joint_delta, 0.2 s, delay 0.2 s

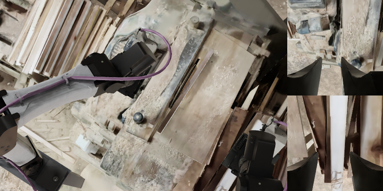R joints 22 83 55 -33 9 22, 302 -201 427, 50 4 -86, -3 -100 -6, 55. L joints -26 94 71 -43 -11 -23, 330 171 445, 45 0 -89, -1 -100 0, 33. Camera 73 -29 1392, 25 15 -96, 52 -86 0

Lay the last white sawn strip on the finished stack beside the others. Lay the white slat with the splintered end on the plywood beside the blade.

R506516484515506509500 L404562600456470404501
